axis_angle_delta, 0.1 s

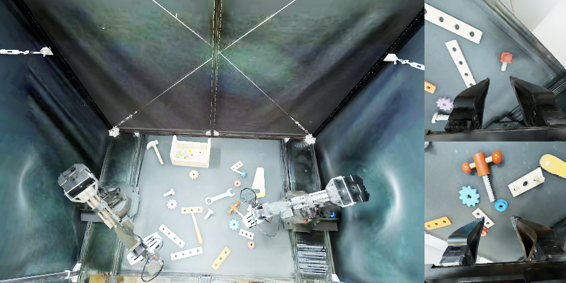R -57 -214 73, -2 14 -99, 53 -84 -13, 52. L -205 256 78, -9 -10 -99, -67 75 -1, 37. Camera -213 -5 1246, 44 0 -90, 3 -100 2

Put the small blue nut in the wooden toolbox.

right position: 0.0 -0.1 -0.4; rotation: 0.48 0.04 0.88 0.1; gripper: 5.1
left position: -0.4 0.2 -0.5; rotation: -0.13 0.01 -0.99 1.0; gripper: 3.6
